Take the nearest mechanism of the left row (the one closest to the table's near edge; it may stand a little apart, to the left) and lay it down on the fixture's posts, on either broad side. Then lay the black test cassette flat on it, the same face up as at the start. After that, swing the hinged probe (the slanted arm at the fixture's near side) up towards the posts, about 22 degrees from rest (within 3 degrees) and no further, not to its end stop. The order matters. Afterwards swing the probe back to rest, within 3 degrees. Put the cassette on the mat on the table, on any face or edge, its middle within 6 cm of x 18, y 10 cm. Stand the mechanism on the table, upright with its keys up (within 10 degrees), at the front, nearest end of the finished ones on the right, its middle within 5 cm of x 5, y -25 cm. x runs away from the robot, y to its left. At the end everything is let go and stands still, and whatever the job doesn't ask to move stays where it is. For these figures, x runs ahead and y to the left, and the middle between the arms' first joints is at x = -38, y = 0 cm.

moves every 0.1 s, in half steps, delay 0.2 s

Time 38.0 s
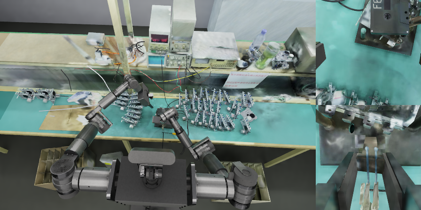C559 R511819400504594535599501487019e561787330 L489795428546589495507491401077e402745375

R502498508494500500500
R502498504494500500500
R500498504492500500500e509484522
R500498504e511486521
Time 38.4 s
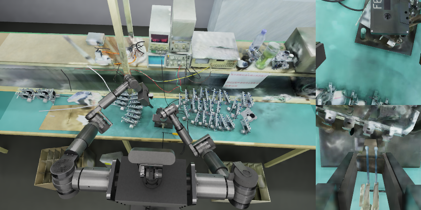C559 R511819401503595530599501487019e562785334 L489795428546589495507491401077e402745375

R504498508496502500500
R502502506494500502500
R500500506494500502500
R500500504
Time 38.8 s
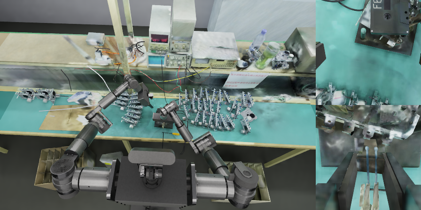C559 R511819402503597526599501487019e563782337 L489795428546589495507491401077e402745375

hold
hold
hold
hold
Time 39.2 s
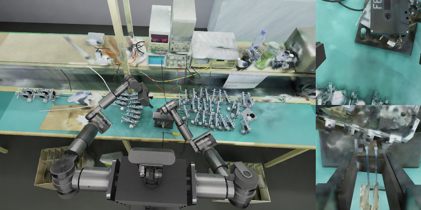C559 R512819402502597524599501487019e563781337 L489795428546589495507491401077e402745375

hold
hold
R500498500
R500496498
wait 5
R500500498502500500500
R500500496506500500500
R500500496508500500500
R500502496
hold
hold
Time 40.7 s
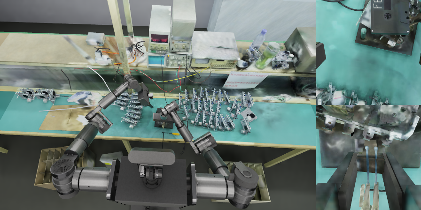C559 R512819402502596527599501487019e563783336 L489795428546589495507491401077e402745375

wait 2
R498502494510502497500
R497506490518502497500
R497510488516500497500
R499510490514500497500
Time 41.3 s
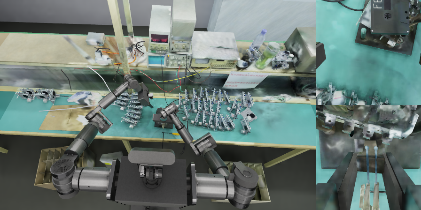C559 R512819401504595532599501486019e564784335 L489795428546589495507491401077e402745375

R497506490514498497500e522516493
R497506490514498497500e524512497
R502504494512500497500
R500504492510500497500
